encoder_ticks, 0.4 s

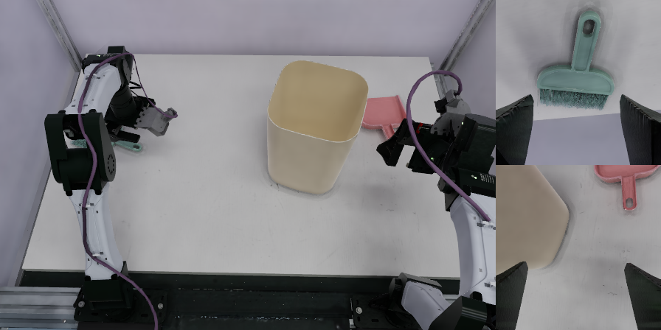R joints -14 59 48 -25 -25 4, 308 -310 203, 82 22 -53, 7 -95 -30, 96. L joints 4 128 110 -70 -1 108, 446 373 76, 3 3 -100, -97 24 -2, 84. Camera -173 12 956, 50 2 -87, 2 -100 -1
1885,2725,2592,1769,1765,2092,96,2092,3504,3295,1247,2040,3273,84

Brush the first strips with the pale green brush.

1885,2725,2592,1769,1765,2092,96,2095,3510,3305,1216,2051,3291,83
